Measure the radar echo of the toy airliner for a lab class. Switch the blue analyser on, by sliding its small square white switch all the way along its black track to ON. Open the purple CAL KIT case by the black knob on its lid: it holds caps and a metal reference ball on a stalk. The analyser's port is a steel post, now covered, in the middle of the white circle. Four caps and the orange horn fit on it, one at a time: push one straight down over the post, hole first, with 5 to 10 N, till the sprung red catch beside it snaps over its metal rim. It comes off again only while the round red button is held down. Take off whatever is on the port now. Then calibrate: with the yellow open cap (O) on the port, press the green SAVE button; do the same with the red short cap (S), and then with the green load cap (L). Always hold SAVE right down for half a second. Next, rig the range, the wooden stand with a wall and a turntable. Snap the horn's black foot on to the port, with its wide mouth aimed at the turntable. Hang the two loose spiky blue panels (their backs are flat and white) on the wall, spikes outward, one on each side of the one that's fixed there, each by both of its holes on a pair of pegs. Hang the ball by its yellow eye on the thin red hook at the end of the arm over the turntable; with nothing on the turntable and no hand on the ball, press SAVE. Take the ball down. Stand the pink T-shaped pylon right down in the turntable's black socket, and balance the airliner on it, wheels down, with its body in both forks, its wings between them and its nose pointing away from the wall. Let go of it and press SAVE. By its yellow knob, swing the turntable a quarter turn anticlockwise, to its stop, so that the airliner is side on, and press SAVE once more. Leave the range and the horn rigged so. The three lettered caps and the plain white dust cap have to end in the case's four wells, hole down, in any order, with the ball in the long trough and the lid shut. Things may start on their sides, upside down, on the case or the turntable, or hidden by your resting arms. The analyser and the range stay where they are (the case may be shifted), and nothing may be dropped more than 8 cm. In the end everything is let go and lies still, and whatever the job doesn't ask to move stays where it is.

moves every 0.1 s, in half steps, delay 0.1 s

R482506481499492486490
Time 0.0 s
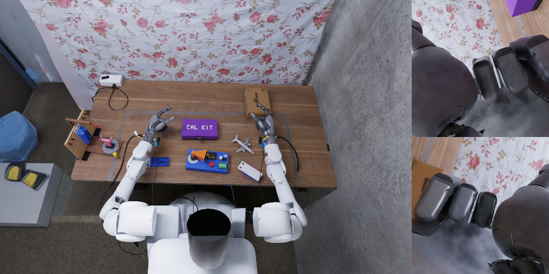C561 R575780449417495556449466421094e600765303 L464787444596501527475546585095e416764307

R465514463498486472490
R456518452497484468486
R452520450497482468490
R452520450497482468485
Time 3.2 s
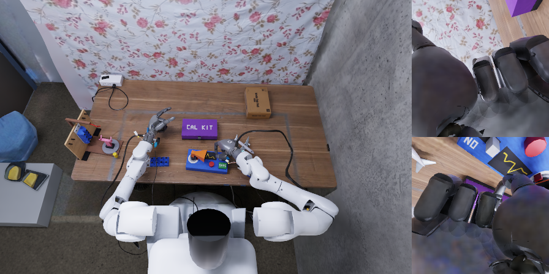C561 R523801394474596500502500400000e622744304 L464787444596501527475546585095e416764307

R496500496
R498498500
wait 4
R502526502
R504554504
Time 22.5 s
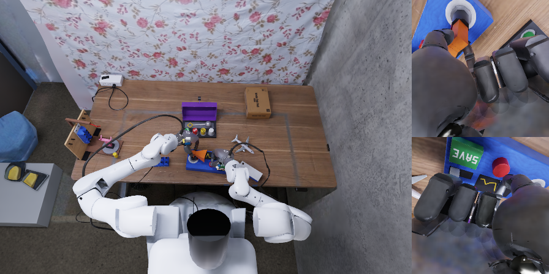C561 R517806384470595492473484405000e603764298 L494798393494598479527522594019e396738322

hold
hold
hold
L500500500500500500481
L500500500500500500481
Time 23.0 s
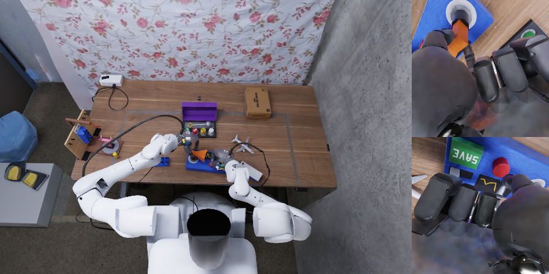C561 R517806384470595492473484405000e603764298 L494798393494598479527522594018e396738322

L500500500500500500485
L500500500500500500485
L500500500500500500485
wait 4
R500514498
R500526498
R500524498
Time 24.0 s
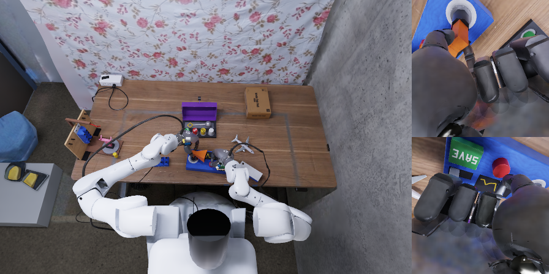C561 R517807384470595492474484405000e603764298 L494798393494598479527522594018e396738322

R502520500
R500518502
R502518500e489508483
R500516500e489508483
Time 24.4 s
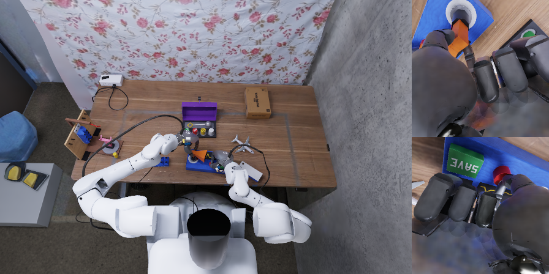C561 R517811384470595492474484405000e603765295 L494798393494598479527522594018e396738322

R502518498
R502518498
R500516496
R498510496
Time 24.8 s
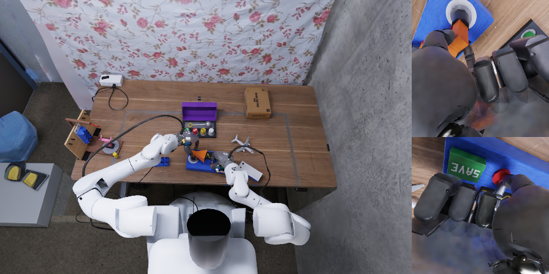C561 R517814384470595493473484405000e601766293 L494798393494598479527522594017e396738322

R498504496
R498504498
R498504498
R498504496
R498504496
R498504496
R498504496
R498504496 L500482500
R498504496 L500462500
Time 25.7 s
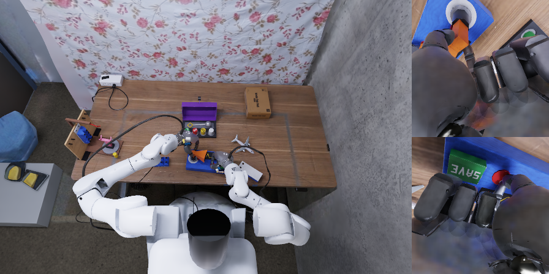C561 R517814384470595493473484405000e601766293 L494798393494598479527522594017e396738322

R498504496 L500450500
R498504496 L500450500
R498504496 L491460507508514501490
R498504496 L479470518516528505490
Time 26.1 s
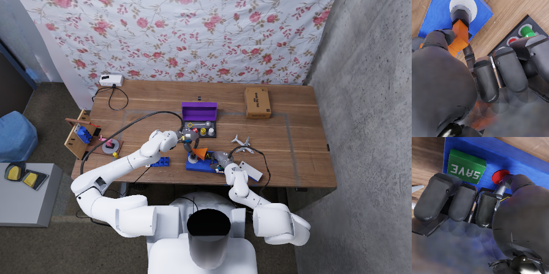C561 R517814384470595493473484405000e601766293 L494791392494597478527523594017e395736323

R498474496 L468484523519530506490
R498444496 L470492521517528507490
R496442502 L477496514510520505490
R496468504 L477500514513522507490
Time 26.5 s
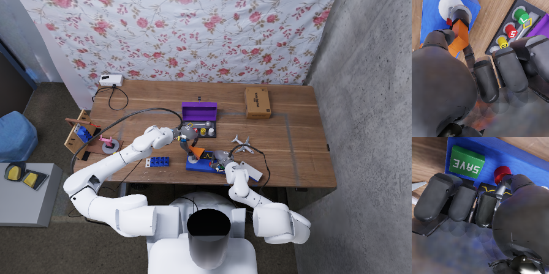C561 R517809384470595492473483405000e602766295 L490787394487599492547513587017e392729322

R498492500 L473502516517528507490
Re489508491 L469506517517532509490
Re489508489 L465510517517532509490
L467512517517534509490
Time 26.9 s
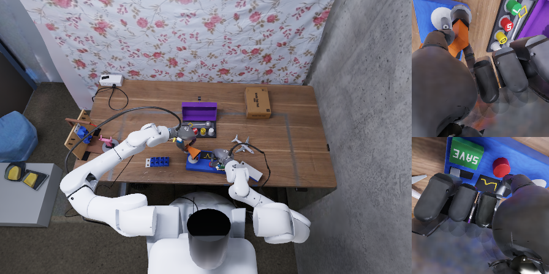C561 R517806384470595492474484405000e602766296 L485787396482598506565507576017e390726322

L467514517517532509490
L467516519517532509490
L469516519517534509490
L470516521517534507490
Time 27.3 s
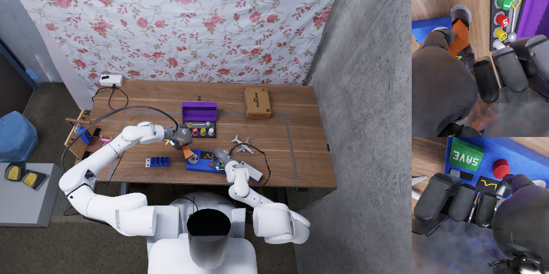C561 R517807384470595492473483405000e601766295 L480790398480596521579503561017e390724323

Re489508491 L472516522517532507490
Re489508491 L470518525517532507490
L472516524517534507490
L470516527517532507490
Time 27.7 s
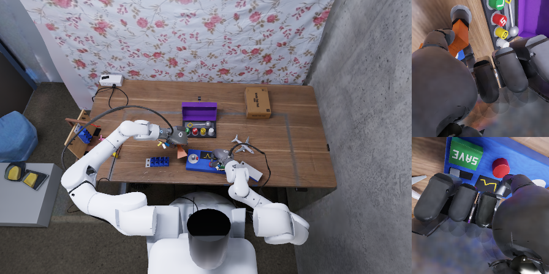C561 R517806384470595492473484405000e600767294 L473794402482590540593502537017e392724326

L470514531519532506490
L471514535519532508490
L471514537519532508490
L471514541521532506490
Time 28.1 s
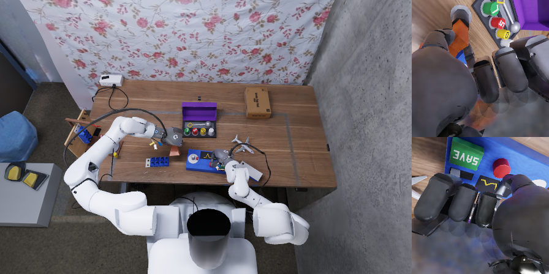C561 R517806384470595492473484405000e600767294 L466798408488583555599505514017e393724329

L467516541521532508490
L470512545519526508490
L475510542515522507490
L481508538512518505490
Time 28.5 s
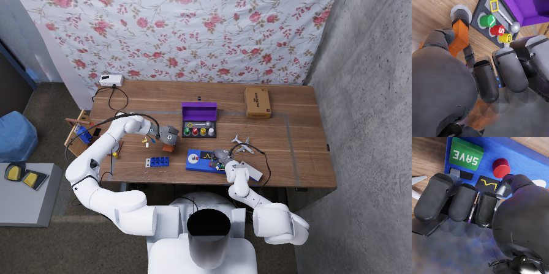C561 R517806384470595492473484405000e600767293 L459801417496574568599511495017e394723332

Re492506495 L488504523508510503490
Re491506493 L495512512504506502490
L499518508
L499522506502502500490
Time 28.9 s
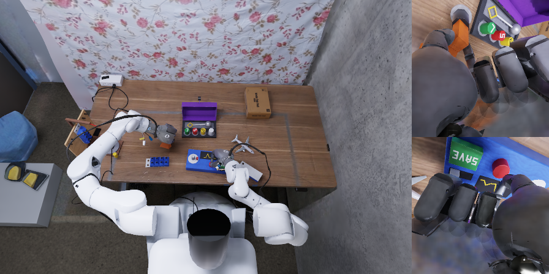C561 R517806384470595492473484405000e599767293 L456803421499570571598514489017e395722334

L500518506
L500518504502502500490
L500518502
L500518502502504500490e500492506
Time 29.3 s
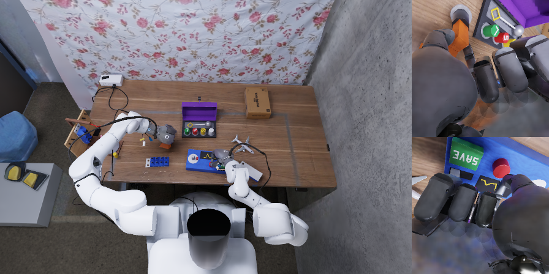C561 R517806384470595492473484405000e599767292 L456806422499569573598514488017e396723334

L500516502e501490508
L496508502
L496502502
hold
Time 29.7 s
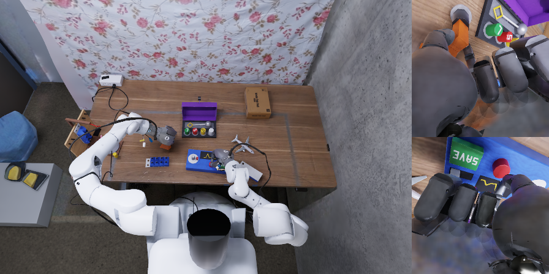C561 R517806384470595492473484405000e599767292 L456809423500568573598514486017e396723335

hold
L500502502
L500508502
L500512500
L502514498
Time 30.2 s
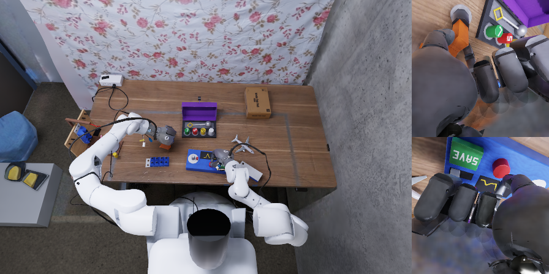C561 R517806384470595492473484405000e599767292 L455809423500568573598514487017e396723335

L504510498
L504506498
L504502498
hold
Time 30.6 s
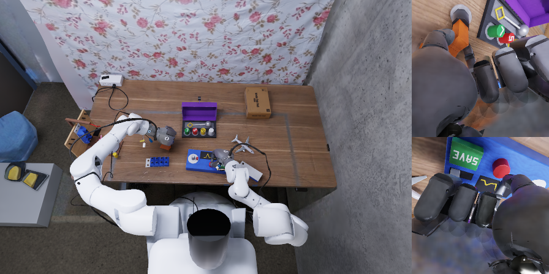C561 R517806384470595492473484405000e599767292 L455810423500568573598514487017e397723335

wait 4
L502500500500500500514
hold
hold
L498500500500500500493
L498500500500500500492
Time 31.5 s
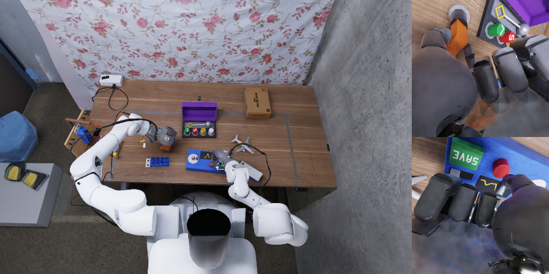C561 R517806384470595492473484405000e599767292 L456811423500568573598514486025e397723335

hold
hold
hold
hold
L500500500500500502519
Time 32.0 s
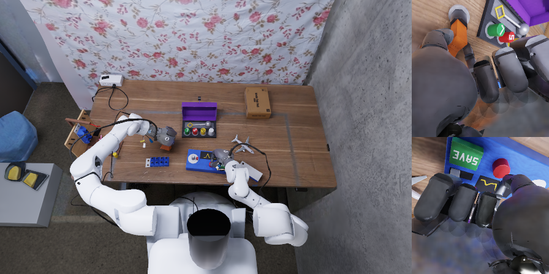C561 R517806384470595492473484405000e599767292 L456811423501568573598514486020e397723335

L500500500500500502519
L500500500500500500510
hold
hold
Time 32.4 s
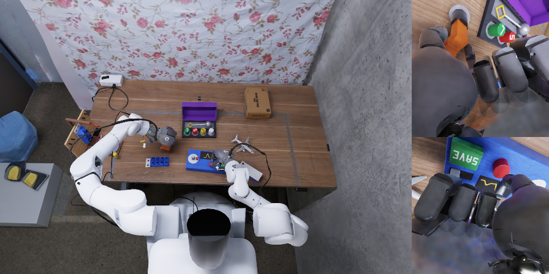C561 R517806384470595492473484405000e599767292 L456811423500568573598514486035e396723335

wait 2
L501486486
L500472472
L499464462
L497466462
L520476474493488493500
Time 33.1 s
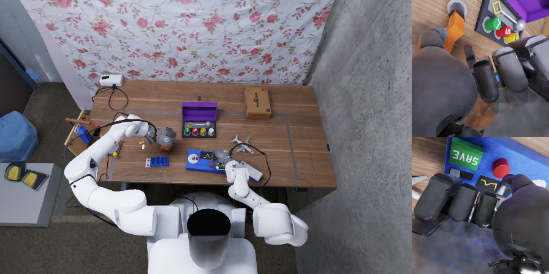C561 R517806384470595492473484405000e599767292 L456805418500568573598514487035e393721331

L539484487487474485500
L548488496485470483500
L546490500484470481500
L541492505484470481500
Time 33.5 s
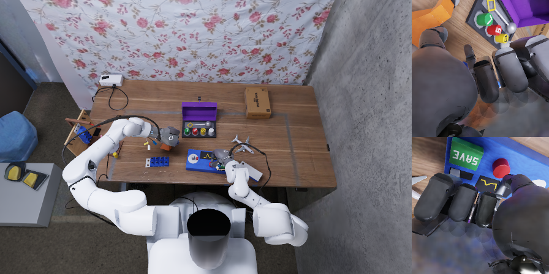C561 R517806384470595492473484405000e599767292 L463801415495574567600504503035e393722330

L537496505484472481500
L535500507482472481500
L533500511482472481500
L529502516480472482505
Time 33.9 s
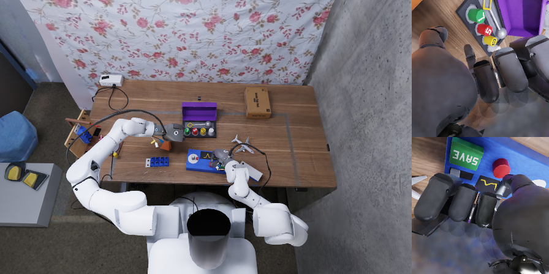C561 R517806384470595492473484405000e599767292 L471800417493583556597492524035e395725331

L530502518480472482505
L528504520480470482500
L528506520480472480500
L526510522478472482500
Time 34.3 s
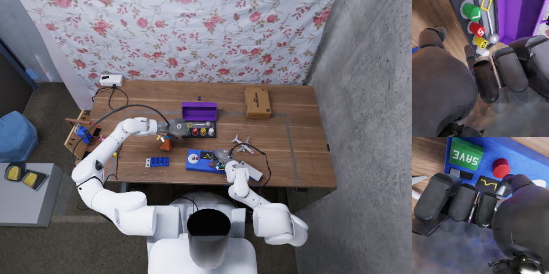C561 R517806384470595492473484405000e599767292 L477800420495590543588484544039e398729333

L524510524478472482500
L526510524478472482500
L526512524478472482500
L528512526479472484500
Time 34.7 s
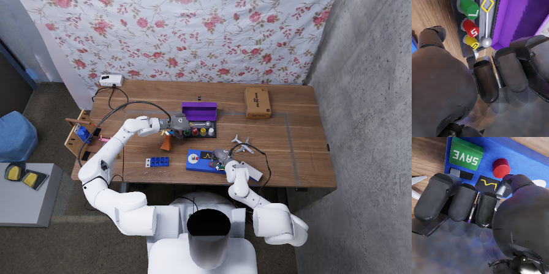C561 R517806384470595492473484405000e599767292 L481801424499596530577482561039e401733334

L530512526479472484500
L532514527479472484505
L534516525477472484505
L536514525477472484500
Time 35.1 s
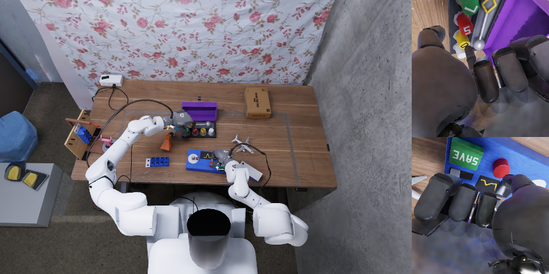C561 R517806384470595492473484405000e599767292 L487803431507599513559485579041e406738336

L540514527479472484500
L540514525481472484500
L538512519483476485500
L531510513487482489500
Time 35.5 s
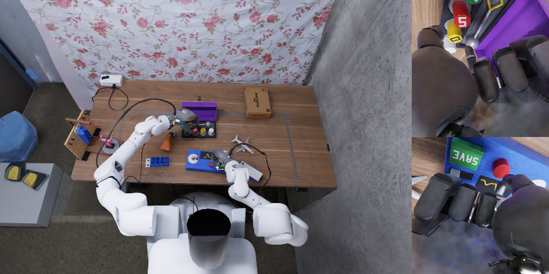C561 R517806384470595492473484405000e599767292 L495805436516599501541492591042e412742338

L527508510489486493500
L523506508492488495500
L519504506494490495500
L518502504494492495500
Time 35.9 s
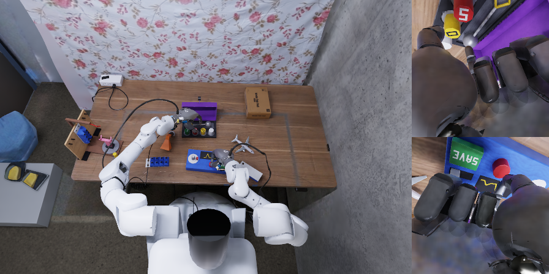C561 R517806384470595492473484405000e599767292 L499807439521598497531496595042e416745338

L516504503494492495500
L516504505496492494500
L514504505496492496500
L512502503496496496500
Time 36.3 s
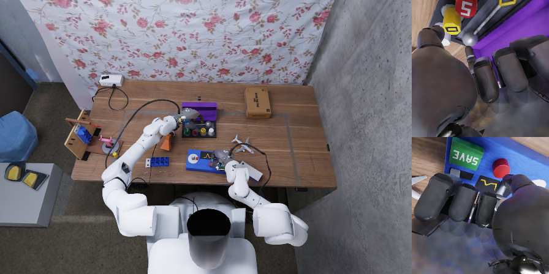C561 R517806384470595492473484405000e599767292 L501807440524597495527499596042e418747338

L508500499
hold
hold
hold
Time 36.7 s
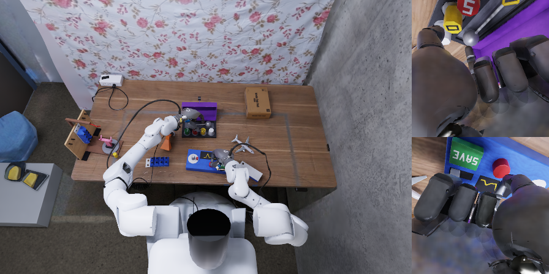C561 R517806384470595492473484405000e599767292 L503808440525597494525500597042e419747338

L510526495
L515550493498502498500
L519562486
L511544489
L506524496
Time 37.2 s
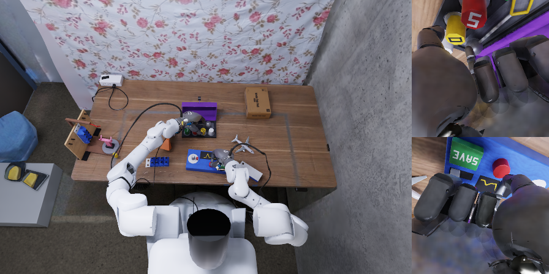C561 R517806384470595492473484405000e599767292 L505815439526596493525500597043e422749339

L504518498
L504514496498500500478
L504506498498500500478
L502502498500500500491
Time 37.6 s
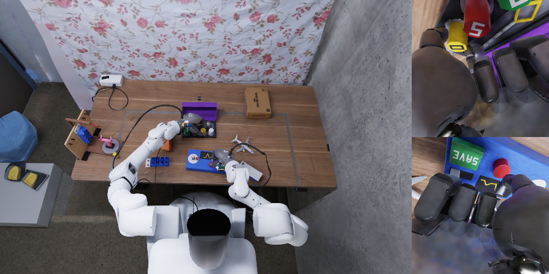C561 R517806384470595492473484405000e599767292 L506818439526596492525501597029e424750339

hold
hold
hold
L498502498500500500477
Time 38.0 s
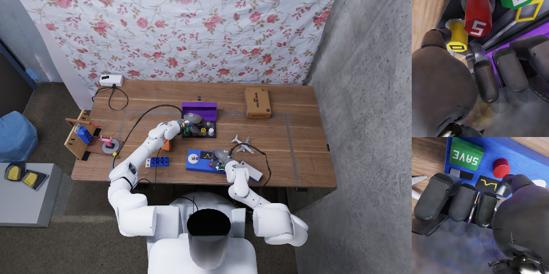C561 R517806384470595492473484405000e599767292 L506818439526596492525501597025e424750339

L498502500500500500477
L500502500500500500478
hold
hold
L500470500
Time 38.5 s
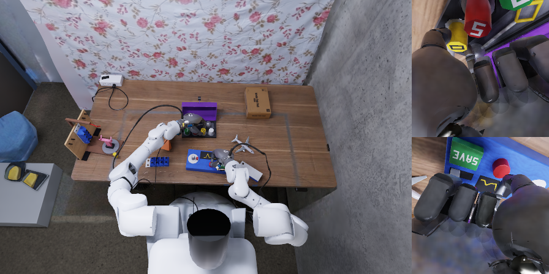C561 R517806384470595492473484405000e599767292 L506818439526596492525501597025e423749339

L500440500
L502448502
L502474504
L498496500
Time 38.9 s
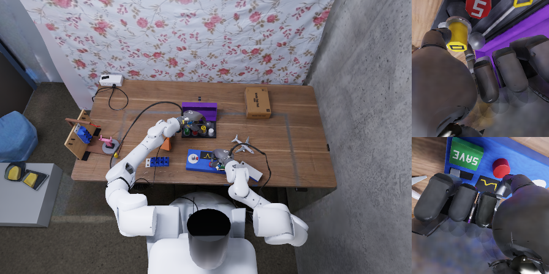C561 R517806384470595492473484405000e599767292 L506811438526596492526501597025e421749339

hold
hold
L500496502
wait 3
R520500498 L498494470500504498490
R542502495 L495490442500510494490
R558502495 L494492424497512492490
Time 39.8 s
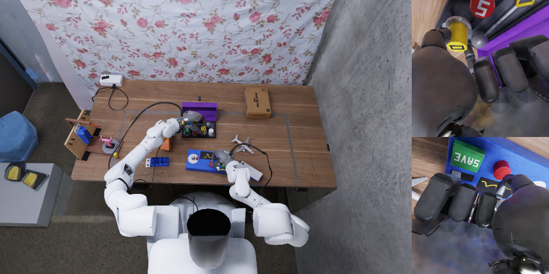C561 R519807383470595491474483405000e601766291 L506810435527596492527501596025e419749337

R536498499 L494498452498506496490
R536498499 L490490453500508498490
R544498496 L487480443502512496490
R558502495 L480478429502514496490
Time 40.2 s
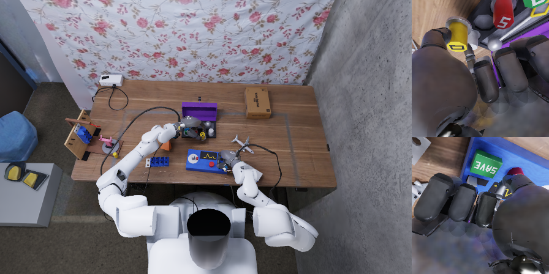C561 R526807382469595491474483405000e606763286 L505807424530595489533500594025e412749331

R538498499 L486490455502508498490
R516498501 L484486457502508500490
L479476446502510502490
L473472436502512502490
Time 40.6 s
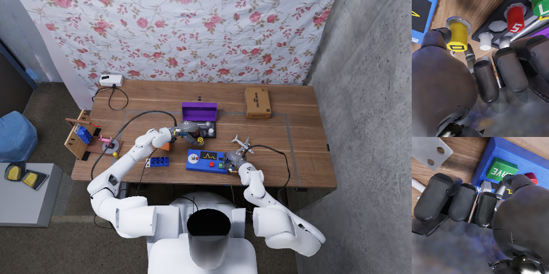C561 R533808382470595492473483405000e610759282 L501804414530595488540499592025e405747325

L483484459502508502490
L485486459502506504490
L484482453502504504490
L482482453500504504490
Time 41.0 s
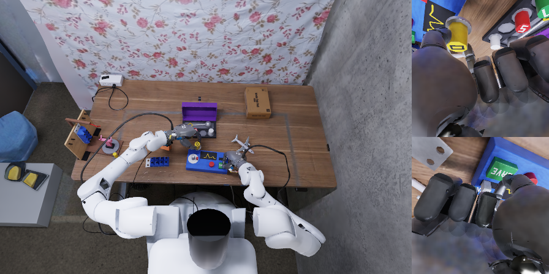C561 R532807382470595492473484405000e610759282 L497800405528595488544498590025e398743319

L485486461500504504490
L487488469
L490500477500502502490
L493508483
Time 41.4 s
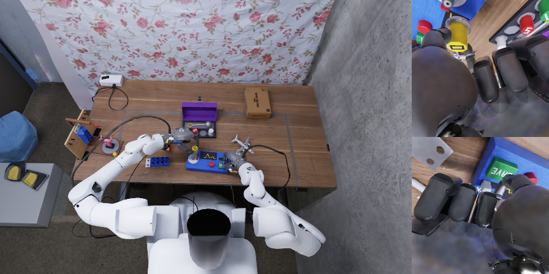C561 R532807382470595492473484405000e610759282 L495797398526596488546499589025e394739315

L495512484
L497510484500502502490
L497510486
L497510486
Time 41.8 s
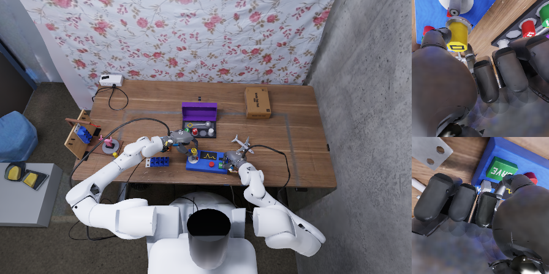C561 R532807382470595492473484405000e610759282 L494799395525596487547500588025e392738313

L497512486500502502490
L499508490
L500504494
L500502496
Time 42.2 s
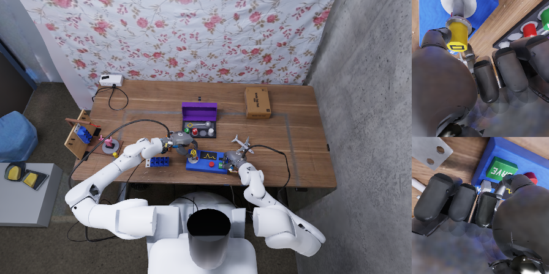C561 R532807382470595492473484405000e610759282 L493800394524596487547500588025e392737312

hold
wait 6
L500506500
L500512498
L500516498
